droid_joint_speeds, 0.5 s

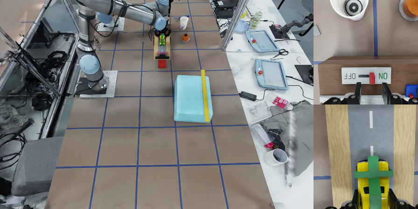R joints 115 -69 99 -121 -91 -244, 481 -2 110, 0 0 -100, -100 2 0, 43. L joints -88 -101 -105 -63 90 4, 539 261 158, 0 0 -100, -3 -100 0, 34. Camera 434 -1117 997, 0 49 -87, 100 -1 -1

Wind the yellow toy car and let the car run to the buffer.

[0.00, 0.00, 0.00, -0.01, 0.00, 0.00, 0.18, 0.00, 0.00, 0.00, 0.00, 0.00, 0.00, 0.62]
